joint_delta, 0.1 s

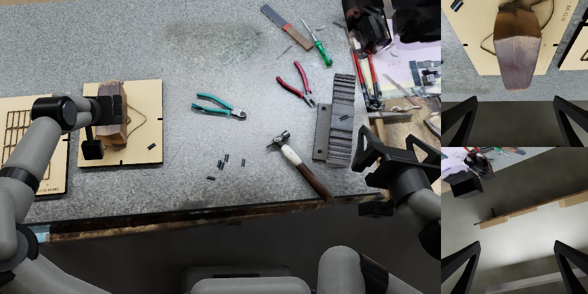R joints 32 73 126 -138 20 -48 -80, 277 -241 428, 93 1 -36, 9 96 28, 89. L joints -98 61 -97 -82 -64 -41 -12, 473 335 179, 48 2 -88, -3 100 0, 89. Camera 8 39 1068, 37 1 -93, -2 -100 -2

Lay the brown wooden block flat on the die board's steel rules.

done
